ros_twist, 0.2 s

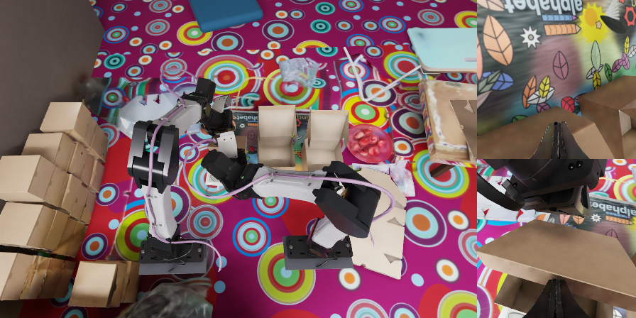R 285 49 148, 82 14 -55, 18 -98 3, 0. L 413 33 99, 19 -55 -81, -21 -83 51, 0. Camera -138 8 919, 46 0 -89, -3 -100 -2

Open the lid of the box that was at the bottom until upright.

right_twist: {linear: {x: -0.007, y: -0.003, z: 0.008}, angular: {x: 0.02, y: -0.01, z: -0.01}}
right_gripper: {position: 0.000}
left_twist: {linear: {x: 0.006, y: 0.005, z: 0.020}, angular: {x: -0.05, y: -0.02, z: -0.02}}
left_gripper: {position: 0.000}
